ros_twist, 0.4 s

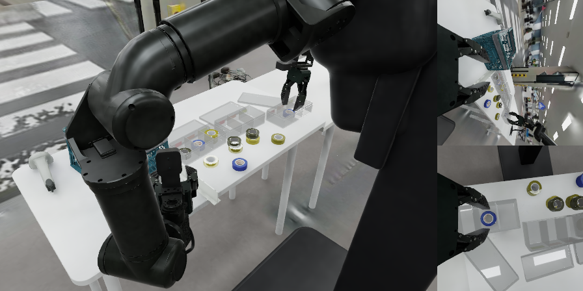R 381 -409 46, 3 17 -98, 98 -19 0, 60. L 253 311 174, 79 -55 -26, -57 -82 1, 61. Camera -291 667 709, 59 -56 -58, -69 -72 0

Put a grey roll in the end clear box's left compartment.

right_twist: {linear: {x: 0.001, y: 0.005, z: 0.050}, angular: {x: 0.01, y: 0.00, z: 0.00}}
right_gripper: {position: 0.060}
left_twist: {linear: {x: 0.000, y: 0.000, z: 0.000}, angular: {x: 0.00, y: 0.00, z: 0.00}}
left_gripper: {position: 0.060}
